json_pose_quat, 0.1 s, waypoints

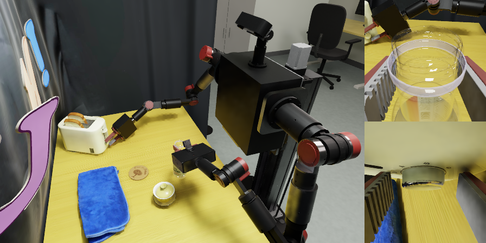R 633 -338 48, 84 36 -41, -24 -44 -87, 44. L 340 -13 203, 17 -95 -27, -98 -18 0, 40. Base. Head 0 57. Camera 559 712 847, -25 -79 -56, -95 30 0
{"right": {"position": [0.633, -0.338, 0.048], "rotation": [0.401, -0.766, 0.346, -0.364], "gripper": 0.044}, "left": {"position": [0.340, -0.013, 0.203], "rotation": [0.387, 0.611, -0.509, 0.466], "gripper": 0.040}, "base": [0.000, 0.000, 0.000], "head": [0.000, 0.998]}

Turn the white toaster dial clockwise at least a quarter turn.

{"right": {"position": [0.614, -0.342, 0.059], "rotation": [0.399, -0.765, 0.349, -0.365], "gripper": 0.045}, "left": {"position": [0.352, -0.029, 0.201], "rotation": [0.387, 0.608, -0.510, 0.469], "gripper": 0.035}, "base": [0.000, 0.000, 0.004], "head": [0.000, 0.997]}
